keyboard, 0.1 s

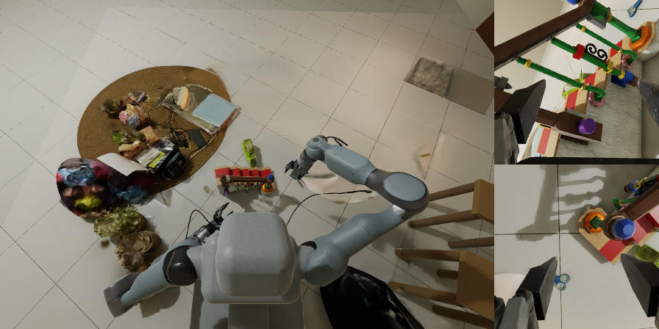R 259 1039 399, -19 98 -4, -85 -15 51, 59. L -80 1198 250, 64 18 75, 28 85 -44, 80. Camera 1453, 2 91 41, 100 -2 0

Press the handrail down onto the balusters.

esc
